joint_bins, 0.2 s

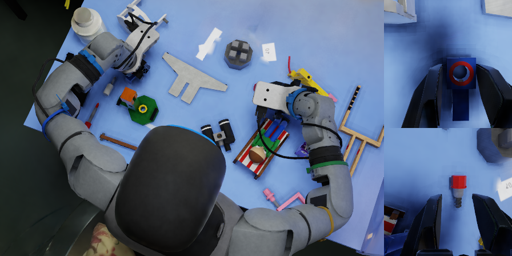R joints -42 -40 37 13 -7 5 56, 325 -88 49, 25 53 -81, 92 12 37, 30. L joints -44 62 -38 10 -71 70 4, 293 219 18, 28 -10 -95, -33 -94 0, 31. Camera -14 -32 1008, 20 8 -98, 36 -93 0

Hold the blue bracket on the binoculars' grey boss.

128 128 128 128 128 128 128 97 128 128 128 128 128 128 128 0
